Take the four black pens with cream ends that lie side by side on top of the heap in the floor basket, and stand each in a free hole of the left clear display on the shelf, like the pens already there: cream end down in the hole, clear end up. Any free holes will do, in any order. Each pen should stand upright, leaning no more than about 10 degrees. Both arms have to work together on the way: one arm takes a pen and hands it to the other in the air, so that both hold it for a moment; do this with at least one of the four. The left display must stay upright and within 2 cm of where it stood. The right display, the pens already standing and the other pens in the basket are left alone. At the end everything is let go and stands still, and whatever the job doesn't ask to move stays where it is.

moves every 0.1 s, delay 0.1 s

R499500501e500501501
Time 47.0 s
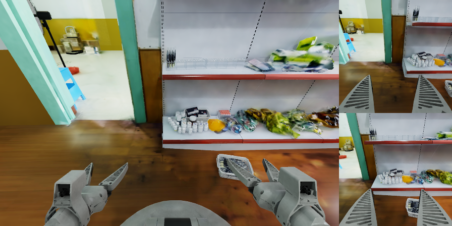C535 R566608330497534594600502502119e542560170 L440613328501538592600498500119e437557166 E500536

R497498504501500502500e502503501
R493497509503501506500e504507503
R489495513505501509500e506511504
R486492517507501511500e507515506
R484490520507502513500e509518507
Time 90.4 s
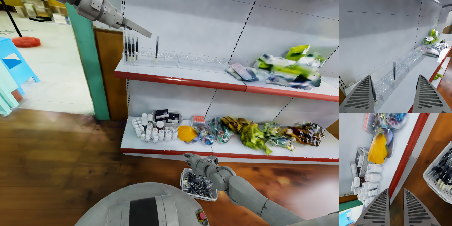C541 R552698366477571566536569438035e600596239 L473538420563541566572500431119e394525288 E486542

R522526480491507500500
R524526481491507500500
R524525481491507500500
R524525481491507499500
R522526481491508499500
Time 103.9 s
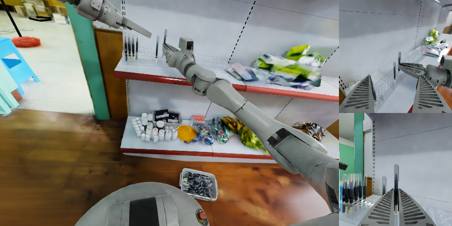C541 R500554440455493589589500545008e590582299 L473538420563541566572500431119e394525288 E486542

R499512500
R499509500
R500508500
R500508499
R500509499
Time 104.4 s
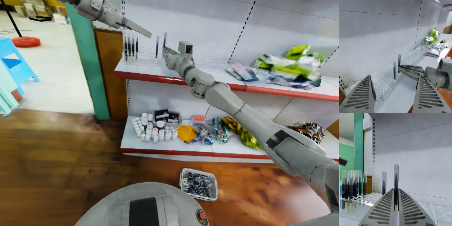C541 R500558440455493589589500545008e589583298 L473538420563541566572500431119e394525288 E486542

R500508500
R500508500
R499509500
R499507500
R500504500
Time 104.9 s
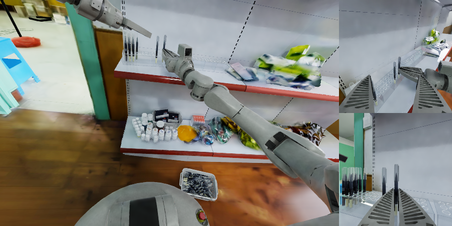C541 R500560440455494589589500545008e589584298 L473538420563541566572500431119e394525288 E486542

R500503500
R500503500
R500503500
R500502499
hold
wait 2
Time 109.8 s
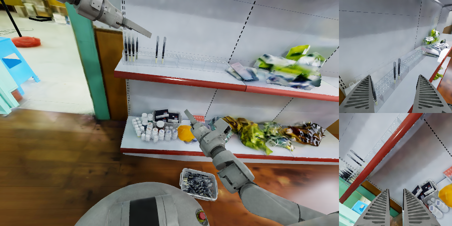C541 R537613377473516595568573507035e616581234 L473538420563541566572500431119e394525288 E486542

R513531497493502505500
R515536497492503506500
R510524498495502504500
R510523498495502504500
R511530496494502505500
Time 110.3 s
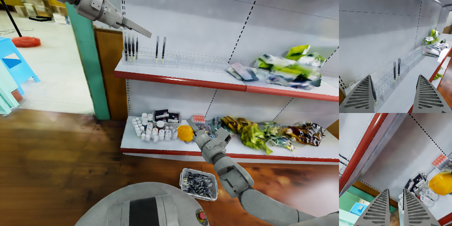C541 R543627376474523594561579497035e615582231 L473538420563541566572500431119e394525288 E486542

R513536496493503505500
R510525498495502503500
R508525497494502503500
R509531495493502504500
R512535495492503504500
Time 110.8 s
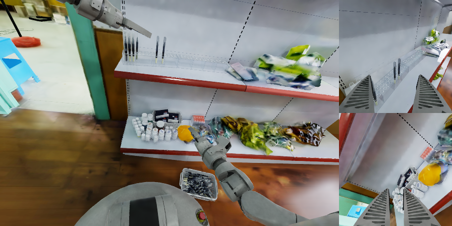C541 R548641374476532592555582486035e613583229 L473538420563541566572500431119e394525288 E486542

R509525496495502503500
R508524496495502503500
R510530495493503503500
R511534495492503504500
R507523497495502503500
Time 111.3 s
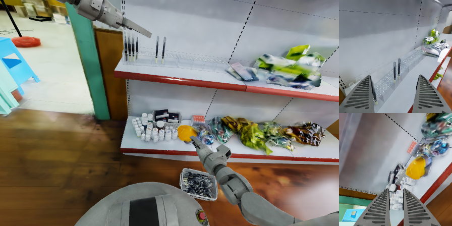C541 R553656371479541589549583473035e611584228 L473538420563541566572500431119e394525288 E486542

R507523496495502503500
R508530495493503503500
R510535494492504503500
R506524496494503503500
R507524494494503503500e498503504
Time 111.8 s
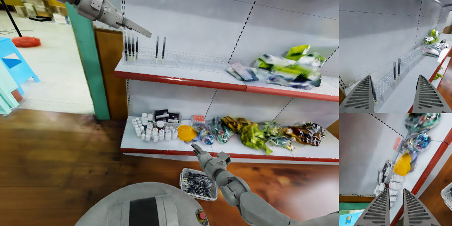C541 R558670368481550585543582462035e609587228 L473538420563541566572500431119e394525288 E486542

R509530492493503503500
R510534492492504503500
R506523496495503502500
R505524494494503502500
R507530491493504502500
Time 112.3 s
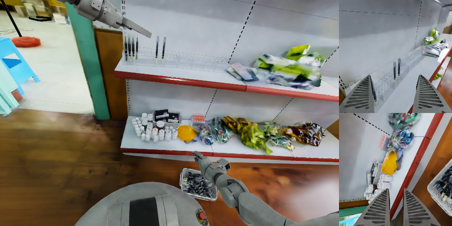C541 R562684364484558580537579450035e607589229 L473538420563541566572500431119e394525288 E486542

R508535489492505503500
R505524493494503502500
R505523493494503502500
R507530490493505503500
R508535488492506503500
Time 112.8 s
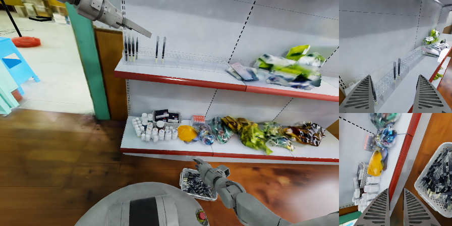C541 R566698359487567573530573439035e604592230 L473538420563541566572500431119e394525288 E486542

R504524493494504502500
R504523493494504502500
R506529491493505502500
R507535488492505502500
R504524493495504502500
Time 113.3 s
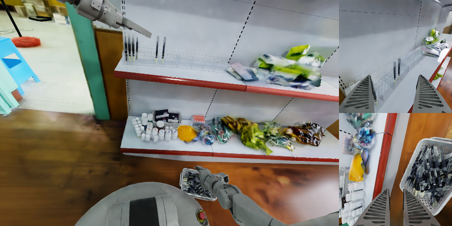C541 R571713353491575566522566428035e599596232 L473538420563541566572500431119e394525288 E486542

R502524496495504502500
R502531497493505503500
R502535497492506503500
R500524500495505502500
R497520503497503501500
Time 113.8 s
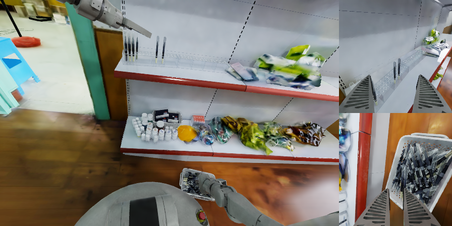C541 R574727350494581558513558420035e593601237 L473538420563541566572500431119e394525288 E486542

R497520503
R497517505499501501500
R497513505
R496510505499501502500
R496509503
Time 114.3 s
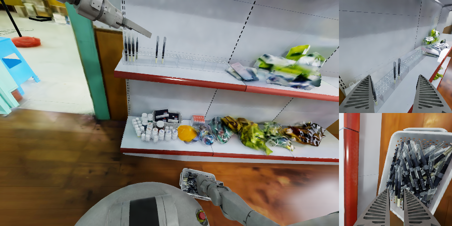C541 R574736350495583555511555417035e587604242 L473538420563541566572500431119e394525288 E486542

R496507503
R496506503
R496505503
R496505503500501501500
R497505502
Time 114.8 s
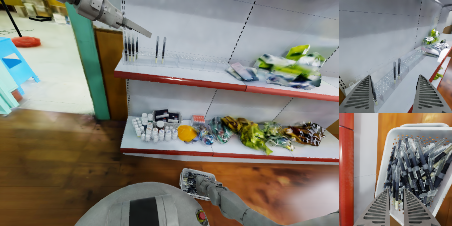C541 R574740351495584555510555417035e584605245 L473538420563541566572500431119e394525288 E486542

R496504503
R496502502
R496500502
R497499502
R497499502
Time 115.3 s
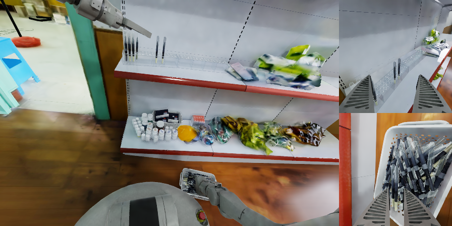C541 R574741351495584555509555417035e583606246 L473538420563541566572500431119e394525288 E486542

R497499502
R498499501
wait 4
R499503501499500500481
R498505501499501500481
R497506502499501500490
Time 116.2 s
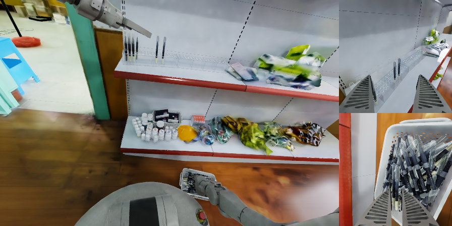C541 R573741351494584554509555417020e582606246 L473538420563541566572500431119e394525288 E486542

R498507501
R499506504
R499506504
R499504504
R499504503
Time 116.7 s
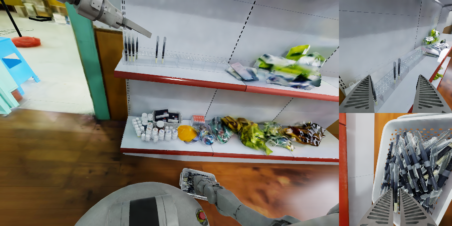C541 R572744352495584554508554416014e579607250 L473538420563541566572500431119e394525288 E486542

R499504504
R500503503
R500502503
R500502502
R499502501
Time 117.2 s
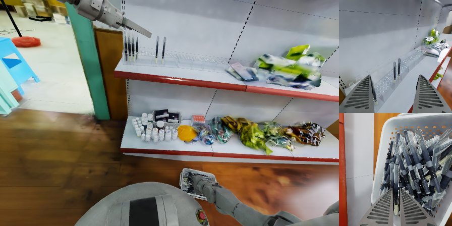C541 R572746354495584554508554416014e577607252 L473538420563541566572500431119e394525288 E486542

hold
R500501499500500500486
R500501499500500500486
R500502498500500499493
R500502498500500499493
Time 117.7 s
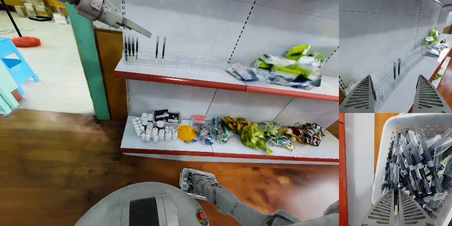C541 R572746354495584554508555417008e576607253 L473538420563541566572500431119e394525288 E486542

R500502498499500500493
R500502497
R500502497
R500502497
R500502497
R500502497
R501495497
R501488496
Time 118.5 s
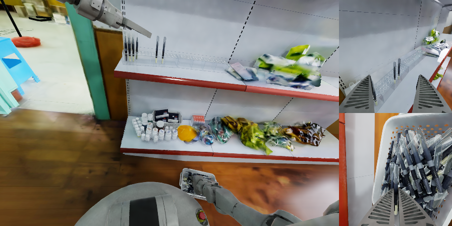C541 R571746354495584554508555417008e577607251 L473538420563541566572500431119e394525288 E486542

R503466497502499499493
R503449497504498499493
R501444503507494498493
R499447510509491497493
R495450520511491497493
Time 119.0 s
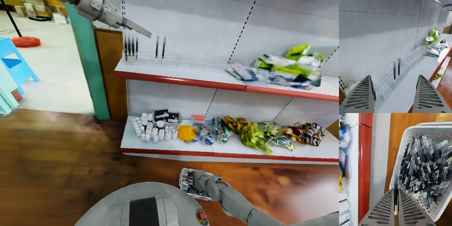C541 R568725356491579560513561422008e590602240 L473538420563541566572500431119e394525288 E486542

R493451526512491498493
R491450530513491498493
R490449531513491497493
R488450530513492497493
R489449531513493498493
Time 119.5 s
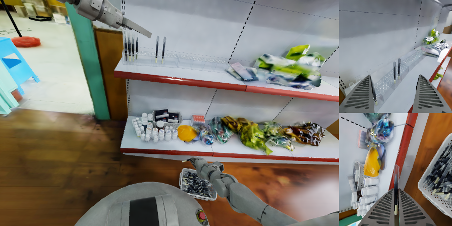C541 R562700370482566573527575439008e599597238 L473538420563541566572500431119e394525288 E486542

R489448529513493497493
R488447528513493496493
R487446525513494496493
R489444524514495496493
R488443520514496495493
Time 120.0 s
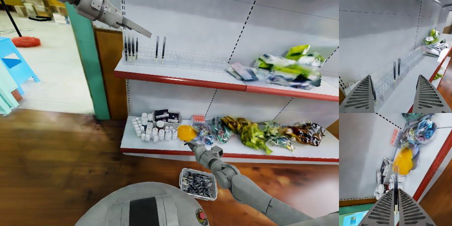C541 R553675383475549583537585461008e604594240 L473538420563541566572500431119e394525288 E486542

R487443518514496495493
R486442515513496494493e511491505
R487442514513497493493e511491507
R485443510512497493493
R484442509512497493493
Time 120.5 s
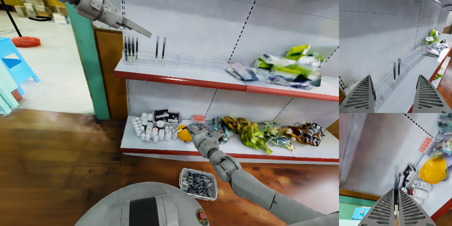C541 R545646390472532590547587484008e608590241 L473538420563541566572500431119e394525288 E486542

R483441507513497492493
R484441506513497491493
R483442503512498491493
R482442502511498491493
R481441501511498490493
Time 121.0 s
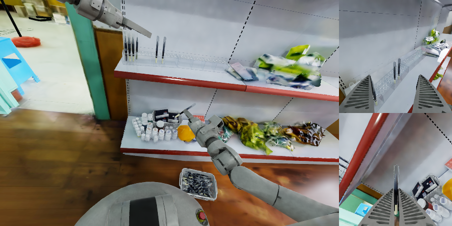C541 R535618392470517594560580505008e612587245 L473538420563541566572500431119e394525288 E486542

R482440501511498489493
R482441501511498489493
R480441500511497488493
R480440500511497487493
R481438501511498486493
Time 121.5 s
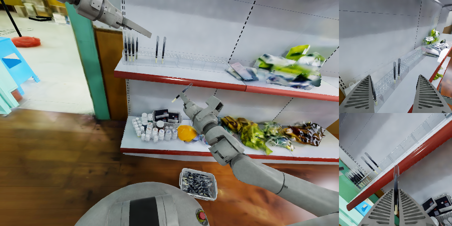C541 R525591392468507594574564521008e615583253 L473538420563541566572500431119e394525288 E486542

R481437503511498485493
R481436504511497485493
R481437511511497485493
R481440518510497485493
R483445532510497484493
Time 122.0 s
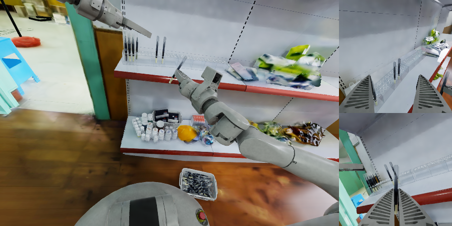C541 R515563395464501593586539533008e616577267 L473538420563541566572500431119e394525288 E486542

R485452542510497484493
R491465544508497486493e482498539
R495475540507498489493
R497484538506498490493
R498489526504499494493
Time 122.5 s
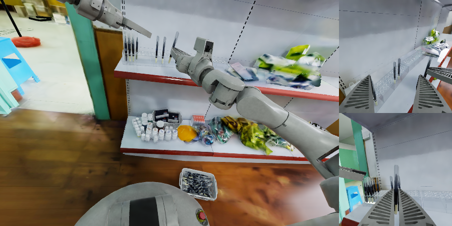C541 R509549413458500591590512542008e610575285 L473538420563541566572500431119e394525288 E486542

R501490528503500496493
R499496533503499495493
R500495537503499495493
R501494527502500496493
R501494523
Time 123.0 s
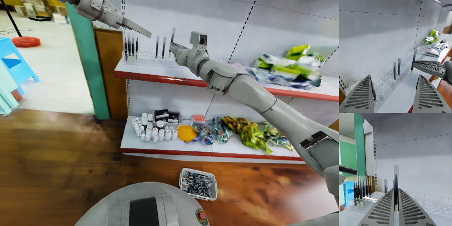C541 R508548427456500590590502544008e604574294 L473538420563541566572500431119e394525288 E486542

R500496521
R500497520
R500497516
R500497513
R500498510
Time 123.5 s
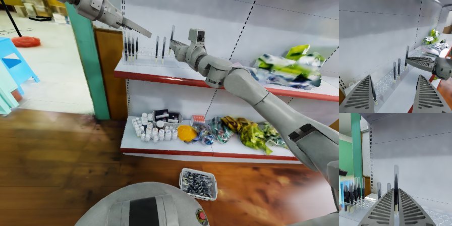C541 R508547436456500590590501544008e599574299 L473538420563541566572500431119e394525288 E486542

R500498509
R500498508
R501498507
R501499506
R501499506
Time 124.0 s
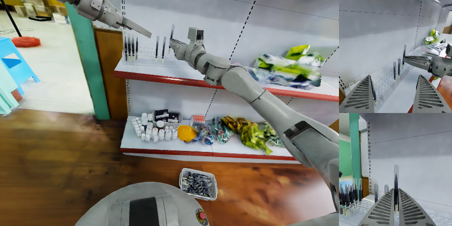C541 R508547440456500590590501544008e597574301 L473538420563541566572500431119e394525288 E486542

R500498505
R500498503
R501499502
hold
hold
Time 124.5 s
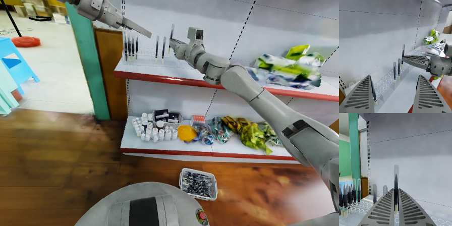C541 R508547441456500590590501544008e596574302 L473538420563541566572500431119e394525288 E486542

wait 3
R500501500
R500503500498500500493
R501505499
R502505499498500499493
R503506500
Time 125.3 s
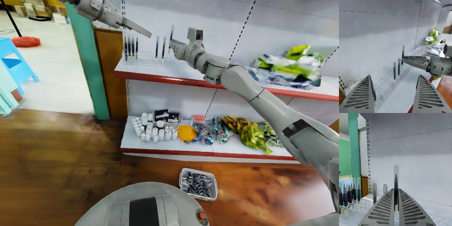C541 R508548441456501590590501544008e596574302 L473538420563541566572500431119e394525288 E486542

R502508500
R501509500
R501511500
R501511500
R500511500
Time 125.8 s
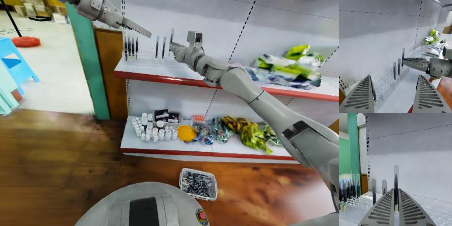C541 R508552441456502590590500544008e596574301 L473538420563541566572500431119e394525288 E486542

R500511500
R500511500
R500511500
R500511499
R500510499
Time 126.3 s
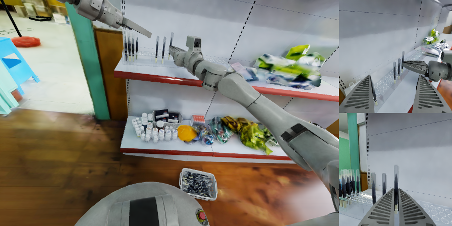C541 R508556441456502590590500544008e596576300 L473538420563541566572500431119e394525288 E486542

R500509500
R500507500
R500507500
R500507499
R500507499
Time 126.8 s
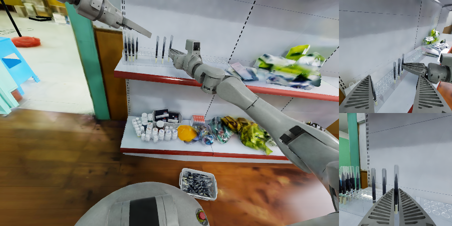C541 R508559441456502590590500544008e596577299 L473538420563541566572500431119e394525288 E486542

R500505500
R500503500
hold
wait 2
R500501499499500500519
R500501499499500500519
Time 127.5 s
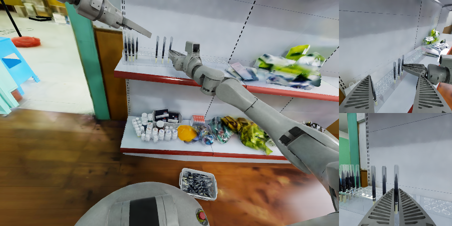C541 R508561441456503590590500544009e596578298 L473538420563541566572500431119e394525288 E486542

R501501499500500500517
R503500500
R501499485
R498497470
R497499464
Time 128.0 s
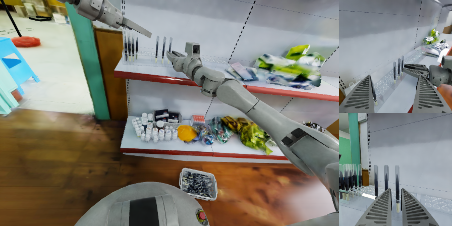C541 R508561437456503590590500544025e598578296 L473538420563541566572500431119e394525288 E486542

R498500464500500500511
R498500463500500500511
R498500464500500500507
R498502464499500501500
R499503464498501502500
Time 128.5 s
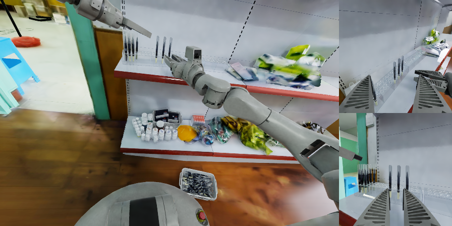C541 R506560419456503590590500544035e606577288 L473538420563541566572500431119e394525288 E486542

R499504465498501503500
R501509465496501507500
R504514465494501511500
R505517468494502511500
R508524474493502511500
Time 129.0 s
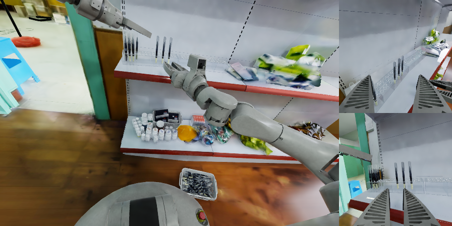C541 R506564402458503590590513542035e612577278 L473538420563541566572500431119e394525288 E486542

R511529478492502512500
R513531481492502511500
R513532486492501511500
R515534492492501511500
R517535495493502510500e502506476
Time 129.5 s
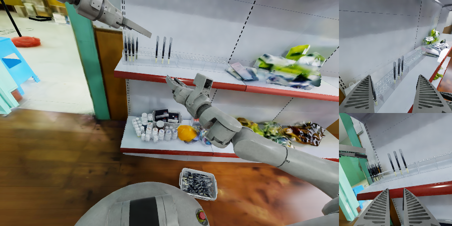C541 R511577393459506591586536536035e616578266 L473538420563541566572500431119e394525288 E486542

R517534498492502510500e500507477
R517536499491501510500
R517534500492501510500
R517534501492502509500
R518534502491502509500
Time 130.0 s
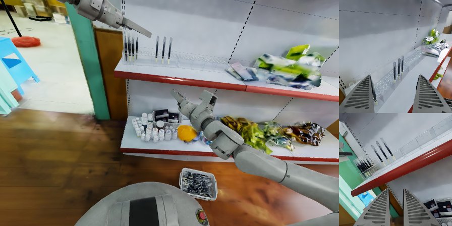C541 R518594392459512591579554529035e617579257 L473538420563541566572500431119e394525288 E486542

R517531502492501509500
R518531501492502508500
R518533501491502508500
R517532501492501508500
R518532502492502507500
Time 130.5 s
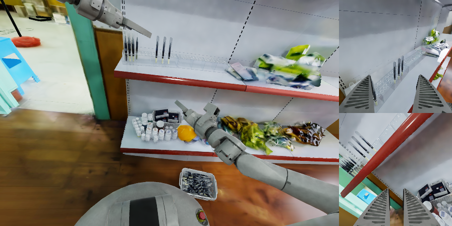C541 R526611392459519589570569518035e617580252 L473538420563541566572500431119e394525288 E486542

R518533502491502506500
R516531501491501506500
R515532500491501505500
R516534499490502505500
R515532499491502505500
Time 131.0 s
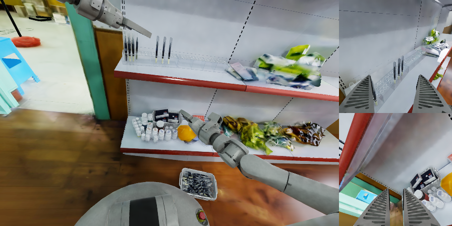C541 R534628392459529586562579504035e617580250 L473538420563541566572500431119e394525288 E486542

R515532498491502504500
R516533498490502504500
R515531498491502504500
R515530497491502504500
R514531497490502504500
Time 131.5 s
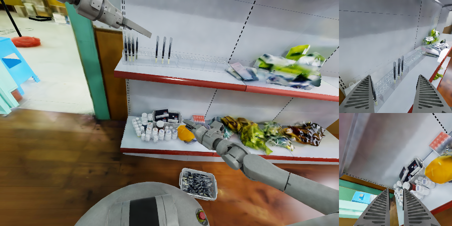C541 R542645390459540582555582487035e617580250 L473538420563541566572500431119e394525288 E486542

R514529498491503503500
R514529497491503502500
R514533493490503502500
R513533492490503502500
R513533492490504501500
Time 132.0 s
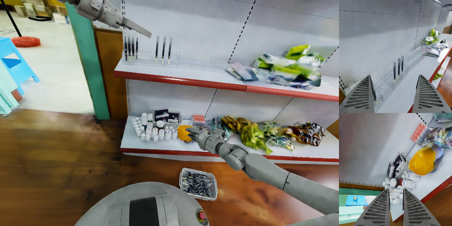C541 R549660388461551577550581471035e616582250 L473538420563541566572500431119e394525288 E486542

R512533491490505501500
R511531490490504501500
R511531488490504501500
R512532488490505501500
R511532487490506501500
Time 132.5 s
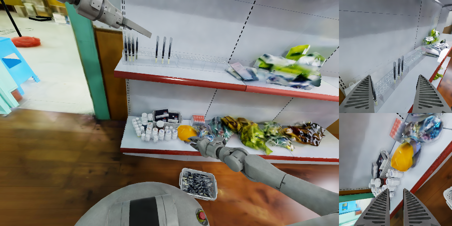C541 R556676383467564569546575453035e614584251 L473538420563541566572500431119e394525288 E486542

R511530486490506500500
R511530484490506500500
R511529485490506500500
R512530484490507499500
R512529483491508499500
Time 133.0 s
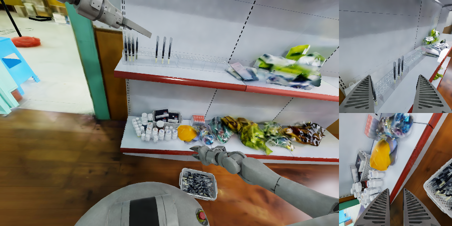C541 R562692374473575560541565436035e610588251 L473538420563541566572500431119e394525288 E486542

R511528483491508499500
R511529482490508499500
R511529482490509499500
R510528483491509499500
R509529483492509499500
